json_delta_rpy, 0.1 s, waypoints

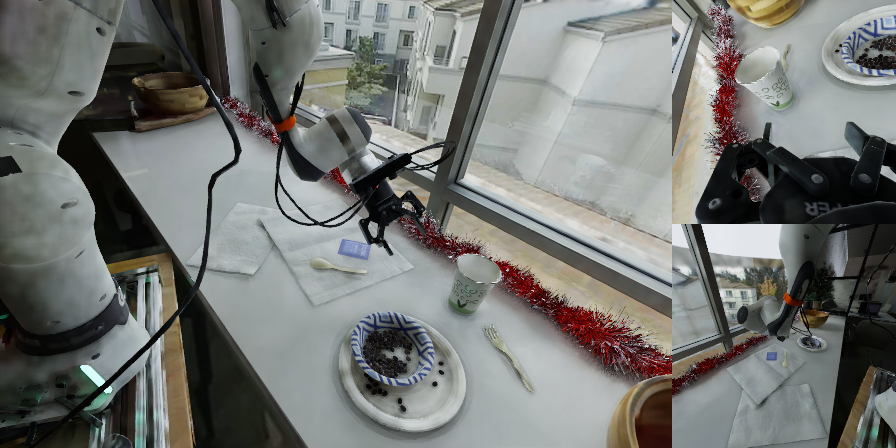R 604 5 96, 28 -77 -57, -91 -3 -40, 87. Camera 179 -427 558, 38 71 -59, 90 -42 8

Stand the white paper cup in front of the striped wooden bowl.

{"arm": {"position": {"x": 24.4, "y": -10.3, "z": -11.6}, "rotation": {"roll": -10.2, "pitch": 9.0, "yaw": 6.8}}}
